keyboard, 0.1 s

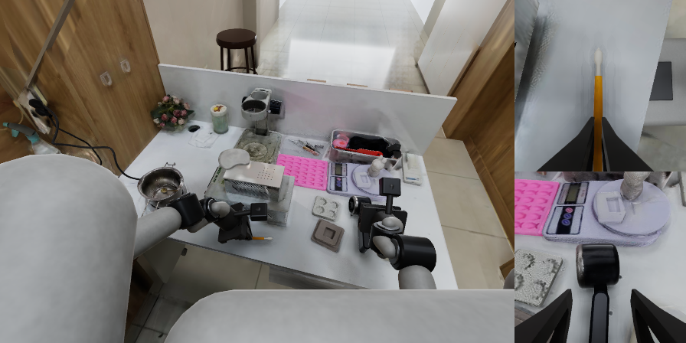R 310 581 406, 12 58 81, 99 0 -15, 48. L -30 643 360, 50 87 -1, -2 0 -100, 6. Base. Camera 679, -1 72 69, 100 1 0

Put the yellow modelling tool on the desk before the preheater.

R> x1 L> d3 f8 s3 x6
